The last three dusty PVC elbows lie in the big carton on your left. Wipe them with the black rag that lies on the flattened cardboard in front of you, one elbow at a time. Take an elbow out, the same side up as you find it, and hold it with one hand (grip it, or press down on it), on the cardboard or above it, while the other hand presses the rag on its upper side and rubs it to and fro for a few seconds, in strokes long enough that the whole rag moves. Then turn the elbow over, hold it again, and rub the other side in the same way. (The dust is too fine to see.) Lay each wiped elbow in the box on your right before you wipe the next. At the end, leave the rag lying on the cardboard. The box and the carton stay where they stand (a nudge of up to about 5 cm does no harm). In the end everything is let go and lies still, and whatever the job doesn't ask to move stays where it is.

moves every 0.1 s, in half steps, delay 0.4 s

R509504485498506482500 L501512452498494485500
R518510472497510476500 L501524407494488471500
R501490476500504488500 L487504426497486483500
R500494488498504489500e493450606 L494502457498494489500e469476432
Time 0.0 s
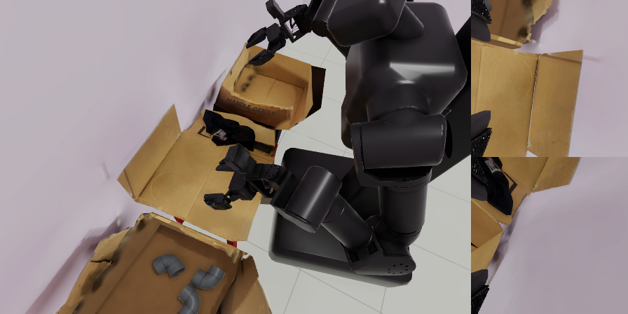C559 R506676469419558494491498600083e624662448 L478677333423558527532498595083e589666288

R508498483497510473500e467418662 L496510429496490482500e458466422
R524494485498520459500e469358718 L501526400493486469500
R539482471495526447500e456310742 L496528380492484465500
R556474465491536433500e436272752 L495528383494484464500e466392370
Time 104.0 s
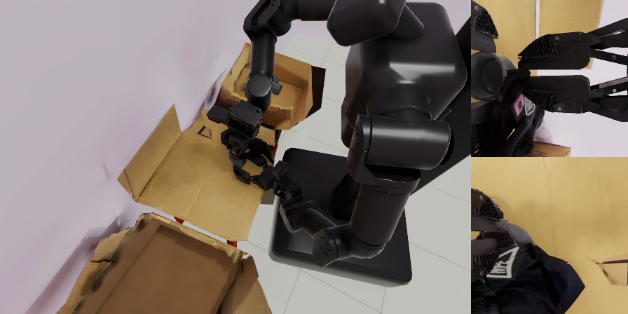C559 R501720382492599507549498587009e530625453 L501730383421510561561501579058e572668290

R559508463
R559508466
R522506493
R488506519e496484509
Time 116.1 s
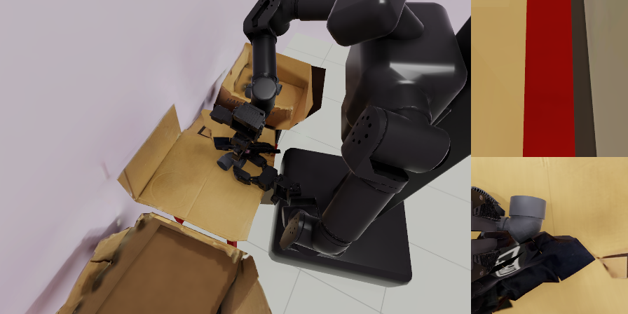C559 R503720381490599510552497585009e529623451 L501730383421511561439499421058e553666291

R511506495
R511506495
R511506495
R511506495
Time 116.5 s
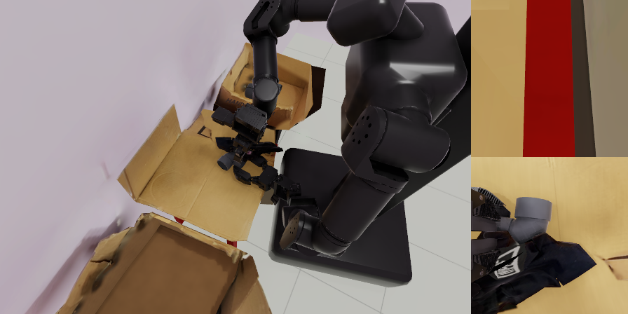C559 R504720380490599510552497586009e529624450 L501730383421511561439499421058e553666291

R511506495
R511506495
R511506495
R511506495
R511506495
R511506495
R511506495
R511506495
R511506495
R511506495
R511506495
R511506495
R511506495
R511506495
R511506495
R511506495
R511506495
R511506495
R511506495
R511506495
R511506495
R511506495
R511506495
R511506495
R511506495
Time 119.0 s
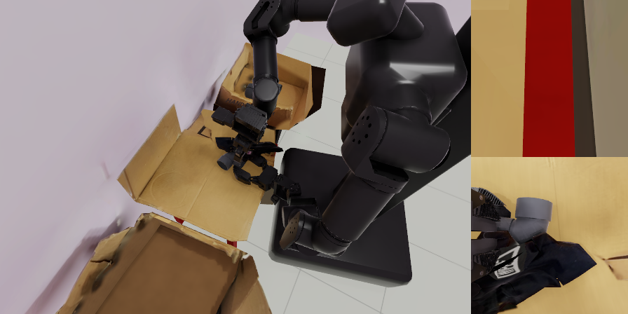C559 R504720380490599510552497586009e529624450 L501730383421510561439499421058e553666291

R511506495
R511506495
R511506495
R511506495
R511506495
R511506495
R511506495
R511506495
R511506495
R511506495
R511506495
R511506495
R511506495
R511506495
R511506495
R511506495
R511506495
R511506495
R511506495
R511506495
R511506495
R511506495
R511506495
R511506495
R511506495
R511506495
R511506495
R511506495
R511506495
R511506495
R511506495
R511506495
R509482504
R506458513
R479460558494500501492 L503504498
R456474596489502505492 L510512494
R449488622492504503492 L510512494
R449490619495502503492 L507510493
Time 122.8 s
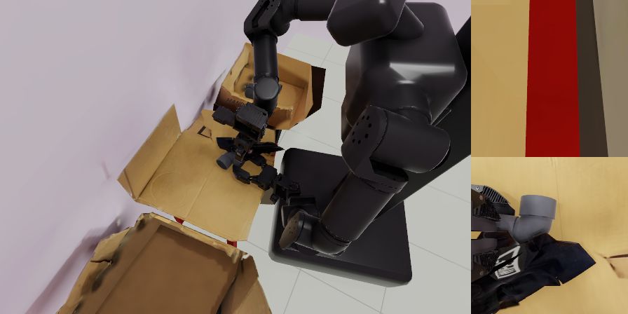C559 R506717382492599510551496586009e531622455 L500728384421509561439500421058e553666292

R444494622 L504506495
R446500626 L501504497
R447504618e542492545 L499504498499500498514
R447506611e536500532
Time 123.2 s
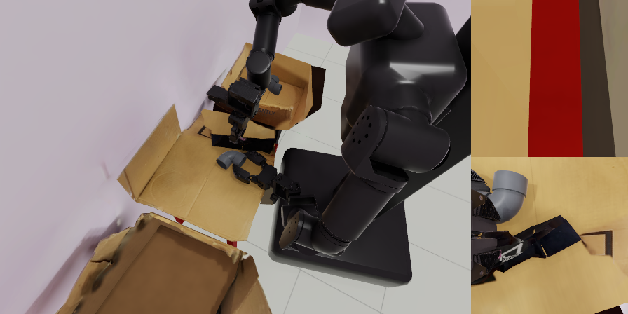C559 R498714403490599503551503586009e538615471 L501729384421510561439500421058e553666291

R459520547 L500500500500500500520
R468530490 L500500500500500500514
R479538436 L519486486500500500509
R479544421 L537474472
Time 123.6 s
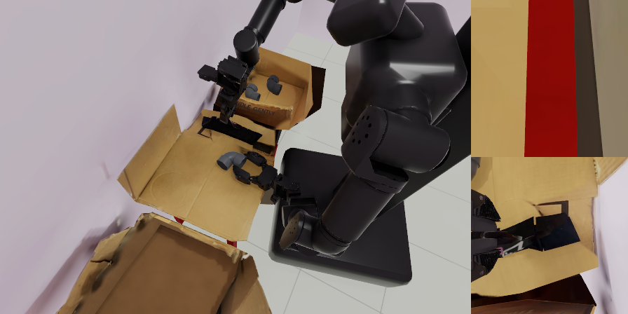C559 R488714426490599503551503586009e544612479 L501730383421511561439499421065e553666291

R485550422 L524464459510500482500
R487556435e479552444 L502454454521498466500
R490558447e487552449 L465436444537494446500
R495560451 L443428443548494430500
